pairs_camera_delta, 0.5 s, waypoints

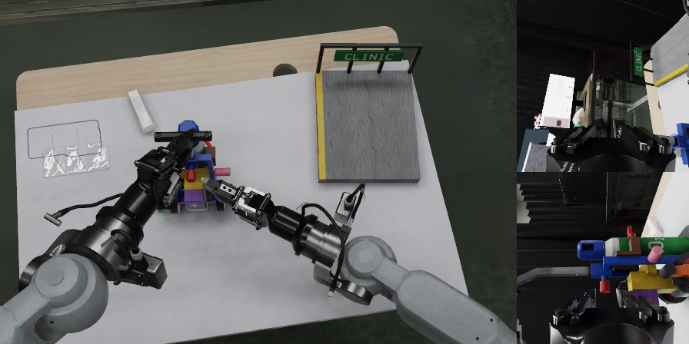R -83 21 1182, -89 -44 16, 0 35 94, 29. L -99 -52 1041, 47 -69 55, 5 64 76, 15. Camera 1270, 0 -35 -94

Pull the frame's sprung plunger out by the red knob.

R: position x=+0 y=+0 z=+0 rotation rx=-0.1 ry=+0.1 rz=+0.0 grip=-1 | L: position x=-1 y=+5 z=+14 rotation rx=-0.2 ry=+0.0 rz=-0.1 grip=-15
